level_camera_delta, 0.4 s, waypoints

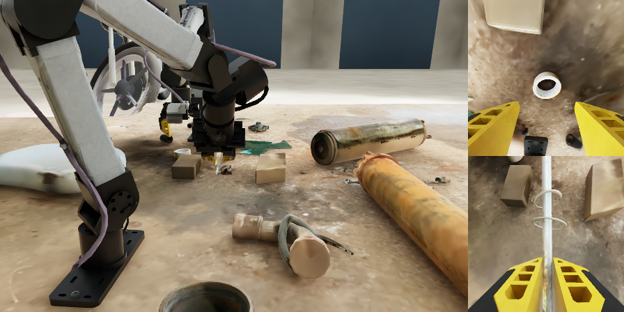R -32 229 772, -4 77 64, 100 3 3, 10. L -153 256 1105, 0 100 -4, -100 -1 -2, 67. Camera 330, 0 28 96, 100 0 0

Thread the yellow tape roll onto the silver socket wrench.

R500500500500500500490 L500532501502500500501
